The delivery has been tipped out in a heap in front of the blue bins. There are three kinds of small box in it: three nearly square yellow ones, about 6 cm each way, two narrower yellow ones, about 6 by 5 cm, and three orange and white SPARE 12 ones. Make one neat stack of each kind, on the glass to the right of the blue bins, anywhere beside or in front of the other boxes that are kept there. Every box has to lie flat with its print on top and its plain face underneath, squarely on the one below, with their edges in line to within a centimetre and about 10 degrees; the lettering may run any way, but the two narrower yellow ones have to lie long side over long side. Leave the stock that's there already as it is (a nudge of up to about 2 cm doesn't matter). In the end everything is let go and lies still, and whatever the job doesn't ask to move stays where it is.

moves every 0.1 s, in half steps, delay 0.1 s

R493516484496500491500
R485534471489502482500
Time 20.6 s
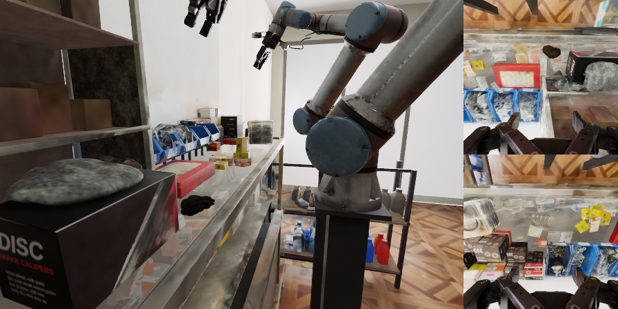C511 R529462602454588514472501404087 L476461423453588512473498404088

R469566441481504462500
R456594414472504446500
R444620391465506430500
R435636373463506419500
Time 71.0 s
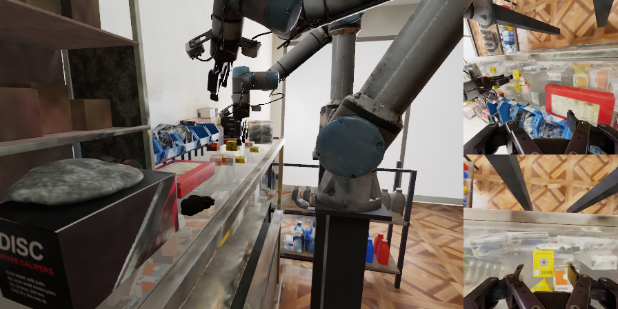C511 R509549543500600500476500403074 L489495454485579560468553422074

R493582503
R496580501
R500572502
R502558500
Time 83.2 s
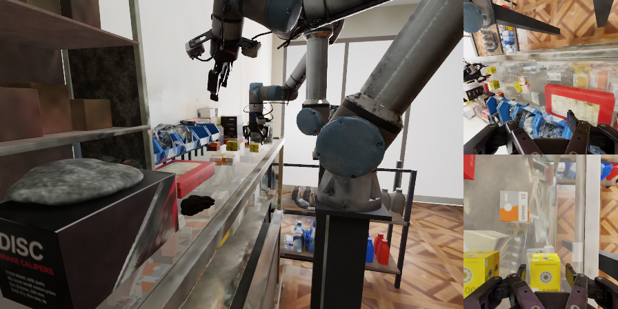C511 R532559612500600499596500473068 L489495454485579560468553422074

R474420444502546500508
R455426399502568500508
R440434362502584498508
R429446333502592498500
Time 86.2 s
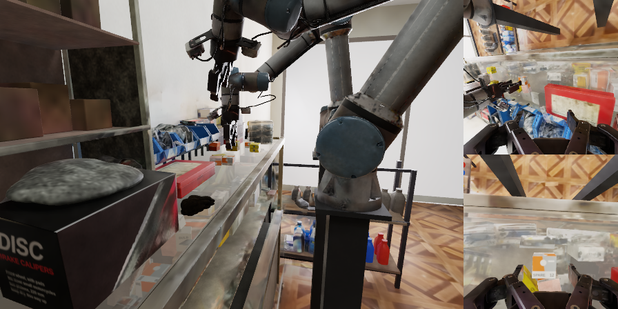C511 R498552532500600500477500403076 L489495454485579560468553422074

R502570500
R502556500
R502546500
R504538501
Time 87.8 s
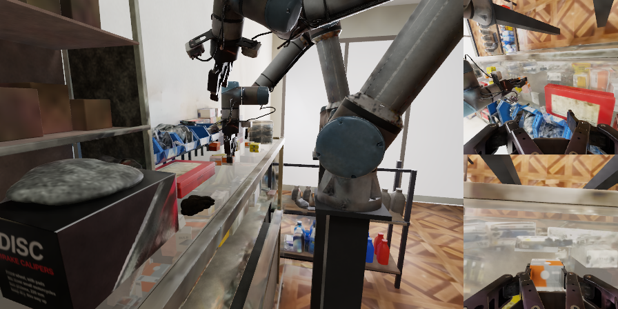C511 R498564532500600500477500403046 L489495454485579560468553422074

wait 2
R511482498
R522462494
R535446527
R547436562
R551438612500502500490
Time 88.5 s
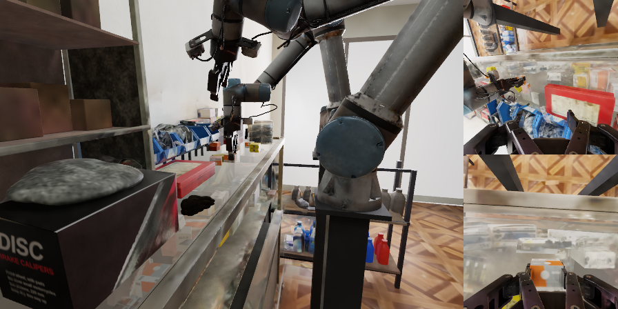C511 R501559534500600500477500403046 L489495454485579560468553422074

R554444649
R555454676500504500490
R556460692
R554464700
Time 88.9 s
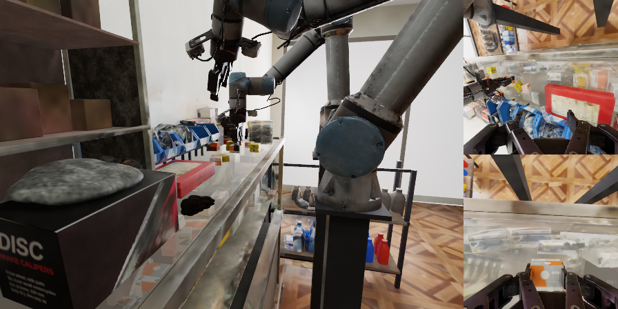C511 R507552552500600500475500403046 L489495454485579560468553422074

R553468704
R553470706500502500490
R553472708
R553474708500504500490
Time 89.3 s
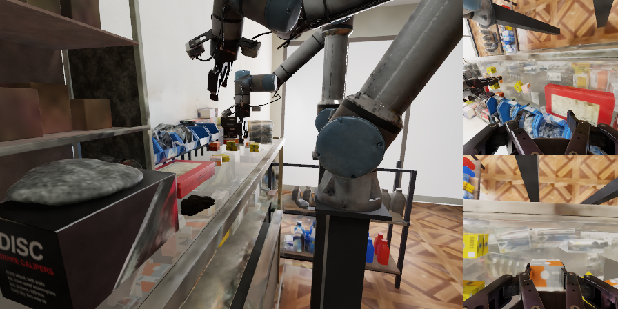C511 R513549574500600500475500403046 L489495454485579560468553422074

R553476708
R552478710
R552478710
R552482712500502500490
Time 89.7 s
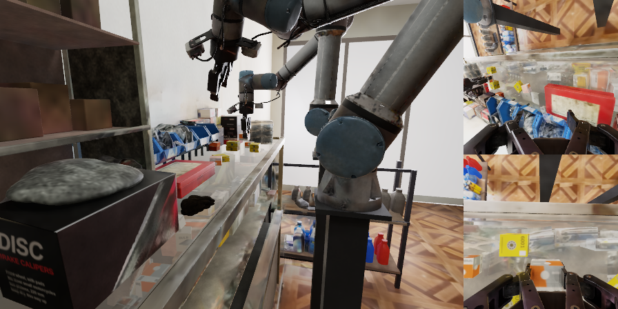C511 R520546602500600500473500404046 L489495454485579560468553422074

R552486712
R548492699500504500490
R545498686
R537506652
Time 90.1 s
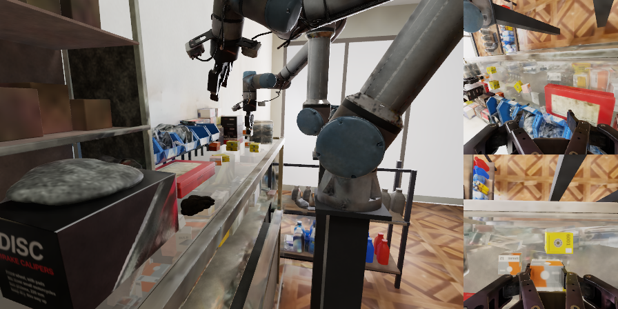C511 R525544623500600500472500404046 L489495454485579560468553422074

R529514622
R521514582
R512512551
R507508528
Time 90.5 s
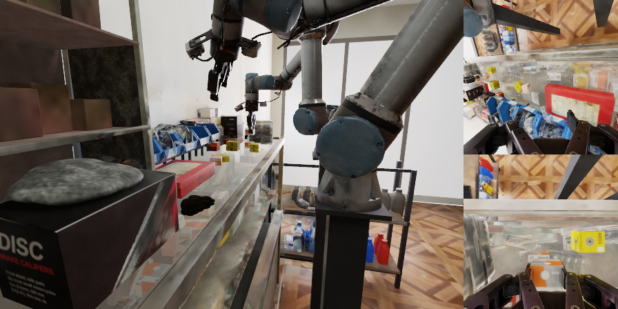C511 R529545639500600500471500404046 L489495454485579560468553422074

R503504515
R500502508
R499502504
hold
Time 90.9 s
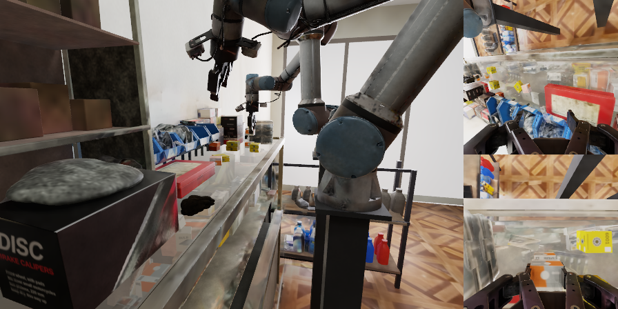C511 R529546642500600500471500404046 L489495454485579560468553422074

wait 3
R499518496
R497536495498500502490
R497546495
R499548496
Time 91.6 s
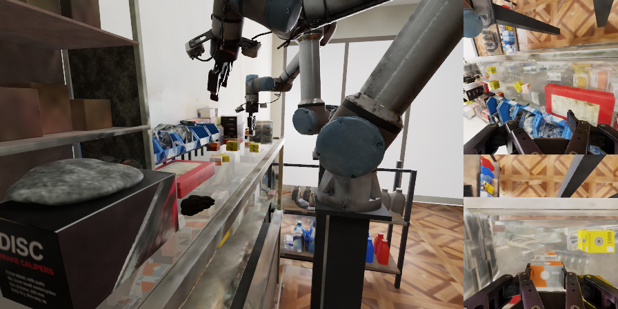C511 R529548642500600500471500404046 L489495454485579560468553422074

R498542498
R500536498
R500526498500502500524
R500518498500500500524
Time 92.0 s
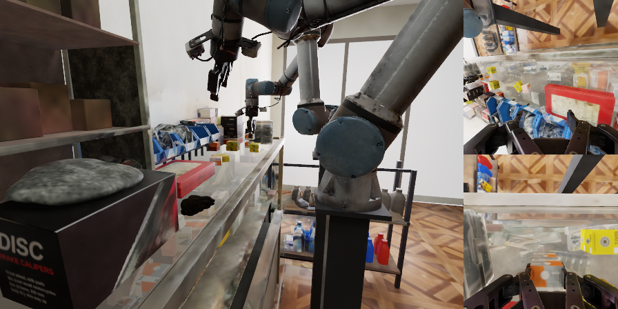C511 R529553641499600500471499404046 L489495454485579560468553422074

R500512498500500500524
R500506498500500500524
R500504498500500500522
R502502498500500500505
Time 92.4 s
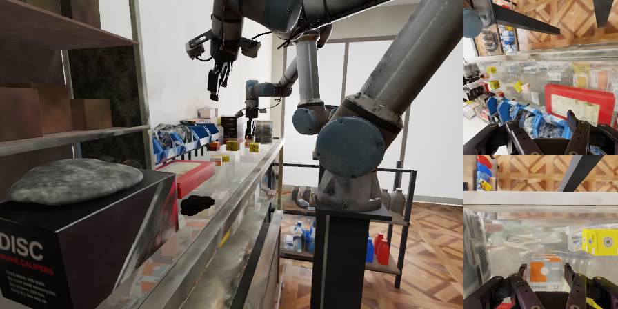C511 R529554641499600500471500404067 L489495454485579560468553422074

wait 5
R500476500
R500452500
R482440458500500500517
R464434415500498500517
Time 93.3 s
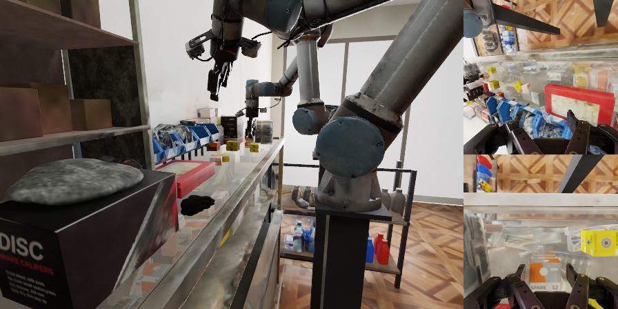C511 R529551641499600500471499404070 L489495454485579560468553422074

R443446364500490502517
R428458329497480504517
R420472305497470505506
R416480294496464507500
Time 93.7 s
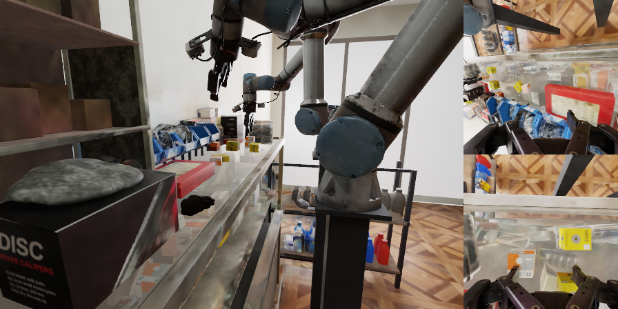C511 R523546627499600499475499403087 L489495454485579560468553422074

R414486287496458509500
R414492285498454510500
R412496283498450512500
R412498283498448512500
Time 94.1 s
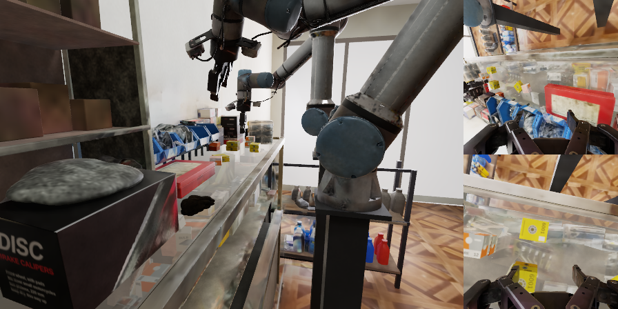C511 R511544599495600497494497400087 L489495454485579560468553422074

R412502283499446514500
R413506281499444514500
R417514292499444514500
R420518305499444514500
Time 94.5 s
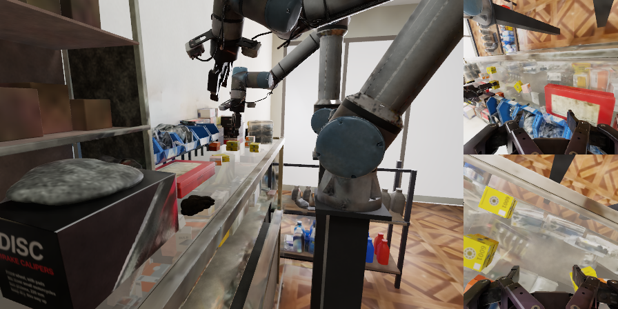C511 R502544577491599496514497401087 L489495454485579560468553422074

R432524340499450514500
R444530373502454513500
R462524415500466510500
R476518446501478506500
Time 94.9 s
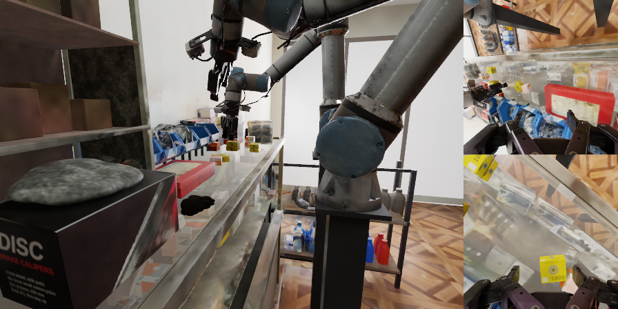C511 R493547557486599493535498406087 L489495454485579560468553422074

R487510471499488504500
R493504484500494502500
R497502493
R499502496
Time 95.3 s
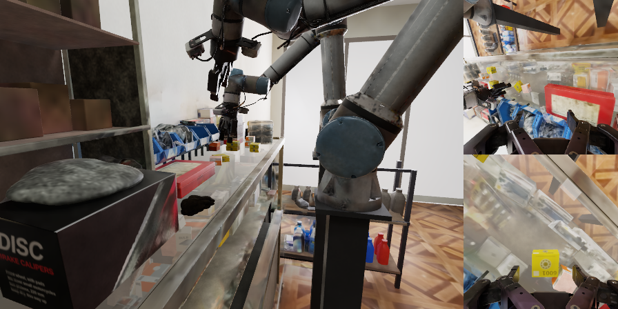C511 R491548552485598492542499409087 L489495454485579560468553422074

hold
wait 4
R498520498
R495540493
R491564492
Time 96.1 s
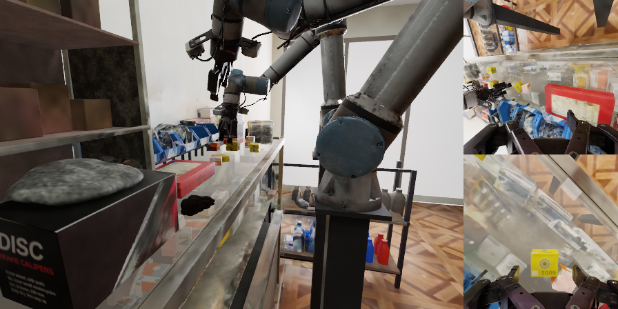C511 R491549551484598492542499409087 L489495454485579560468553422074

R489582492
R489578492
R491570494
R493556496
